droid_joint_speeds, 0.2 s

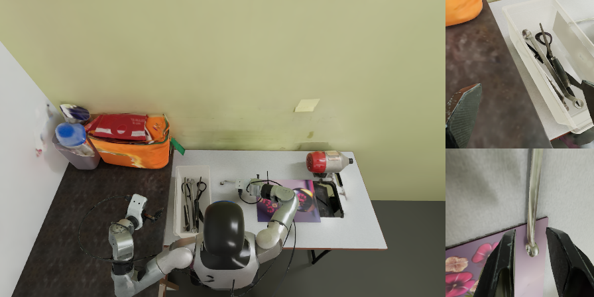R joints -82 -46 94 0 39 55 13, 353 -151 42, 45 -8 -89, 89 -8 45, 23. L joints 48 65 103 -34 -70 78 -54, 161 280 255, 73 -33 -60, -37 -93 5, 82. Camera -152 21 1124, 56 -1 -83, 0 -100 1

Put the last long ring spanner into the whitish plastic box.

[-0.18, 0.25, 0.03, 0.31, 0.02, 0.03, 0.39, 0.71, 0.00, 0.00, 0.00, 0.00, 0.00, 0.00, 0.00, 0.00]
